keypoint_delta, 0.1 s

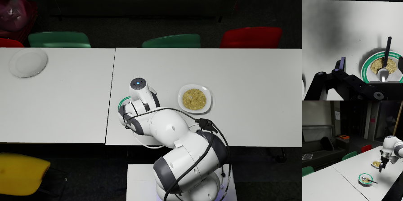R -57 1171 508, 1 100 0, -100 1 -3, 88. Camera 1363, -1 89 46, 100 1 0

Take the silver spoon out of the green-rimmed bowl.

R447541537498501504499500495
